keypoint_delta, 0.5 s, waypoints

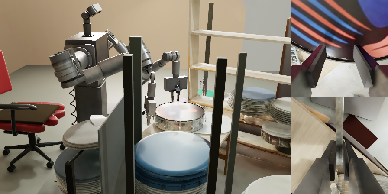R 17 827 1794, -9 99 -4, -17 3 99, 7. L 202 749 2000, 1 100 -7, -95 -1 -32, 33. Camera 861, 0 34 94, 100 0 0

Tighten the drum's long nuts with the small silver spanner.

R510501501500500504501499495 L508514453500501510497500518
